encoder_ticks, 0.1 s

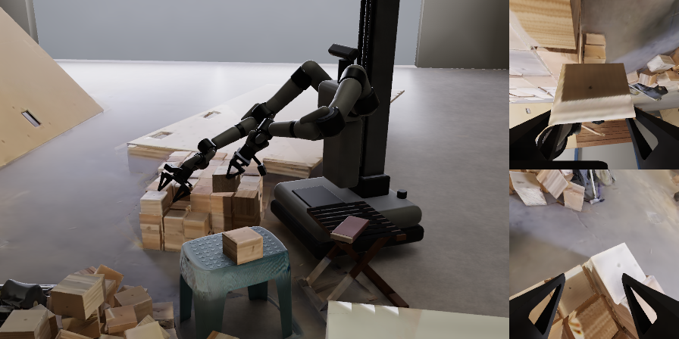R joints -40 11 -32 -47 14 24 -12, 678 -153 242, 69 18 -70, 49 -83 28, 89. L joints -60 35 -76 -112 -84 -26 -50, 445 -39 347, 57 -23 -79, 42 91 4, 87. Camera 972 1779 1050, -31 -89 -34, -95 33 0
1587,2173,1682,1515,2202,2325,1916,89,1361,2443,1187,774,1093,1751,1479,87

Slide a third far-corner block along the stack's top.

1586,2175,1681,1511,2198,2316,1908,90,1333,2574,1206,713,1137,1765,1503,47
